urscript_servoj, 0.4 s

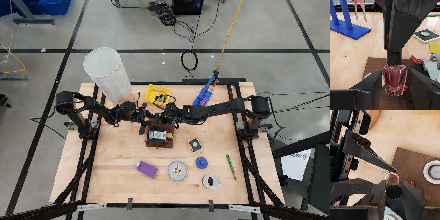R joints -3 110 70 -6 10 71, 68 37 109, 24 67 -71, 27 -74 -61, 14. L joints 18 101 22 56 17 6, 68 68 84, -1 -93 -36, -100 0 2, 26. Camera -253 6 932, 41 1 -91, 1 -100 -1
servoj([-0.0605, 1.9134, 1.2240, -0.1087, 0.1803, 1.2461]) # right
rq_move(209) # right
servoj([0.3167, 1.7583, 0.3909, 0.9775, 0.2922, 0.1130]) # left
rq_move(172) # left

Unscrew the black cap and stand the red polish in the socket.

servoj([-0.0747, 1.8909, 1.1414, 0.0251, 0.1382, 0.9176]) # right
rq_move(255) # right
rq_move(215) # left
